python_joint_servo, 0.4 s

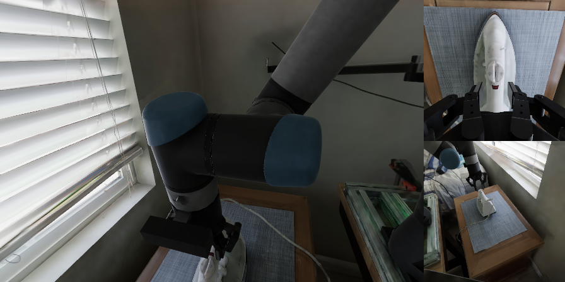R joints -181 -80 137 -148 -101 -91, 393 80 162, 1 -20 -98, 100 0 1, 36. Camera 269 344 500, 33 -87 -37, -94 -32 -8
arm.servo_j([-3.153, -1.391, 2.386, -2.575, -1.770, -1.581])
arm.gripper.move(0.036)

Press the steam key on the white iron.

arm.servo_j([-3.107, -1.363, 2.369, -2.574, -1.772, -1.534])
arm.gripper.move(0.000)
